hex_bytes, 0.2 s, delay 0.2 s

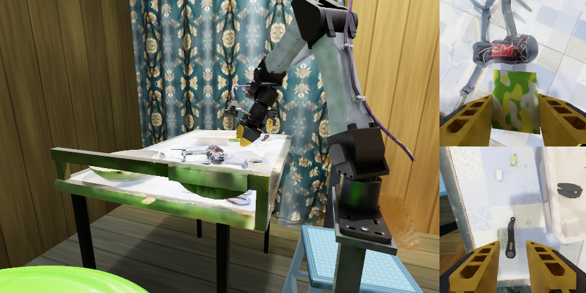R 206 173 1049, -8 98 -18, -92 0 39, 35. L 71 164 751, -51 86 -6, -11 1 99, 56. Camera 227, 0 24 97, 100 0 0

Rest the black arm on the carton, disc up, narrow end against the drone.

8027EC7FD8107FE803A118058047FF8027EE7FC81F
